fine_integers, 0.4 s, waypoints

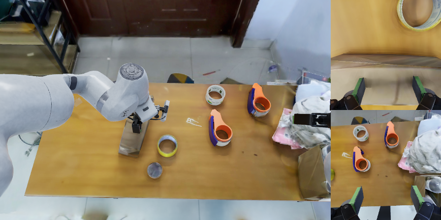R 349 -410 386, 46 2 -89, -2 -100 -3, 87. L 473 98 96, 1 1 -100, -99 14 -1, 88. Camera 69 -10 954, 47 1 -88, 2 -100 0
34903,-41041,38613,-30290,357,-7434,8681,47270,9833,9579,-20510,23603,12,8760

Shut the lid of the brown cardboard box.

34897,-41042,38616,-30287,345,-7447,8756,47212,9870,13312,-20631,23618,129,8711
